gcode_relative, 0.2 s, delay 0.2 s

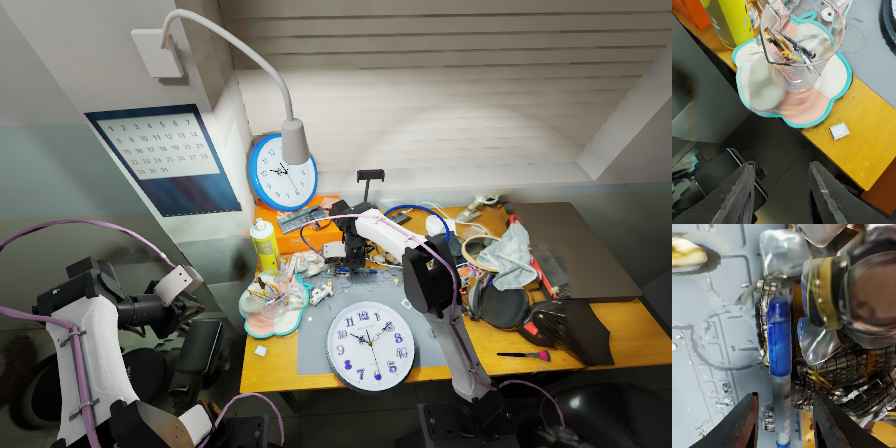R 420 -55 44, 4 1 -100, 100 -7 4, 27. L 224 320 227, 42 -45 -79, -73 -69 1, 27. Camera -66 27 822, 65 -4 -76, -6 -100 0

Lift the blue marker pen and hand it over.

T1 G91 G1 X-0.2 Y-1.0 Z-1.0 A-0.2 B0.1 C0.2 S27.5
T2 G91 G1 X0.0 Y0.0 Z0.0 A0.0 B0.0 C0.0 S28.3
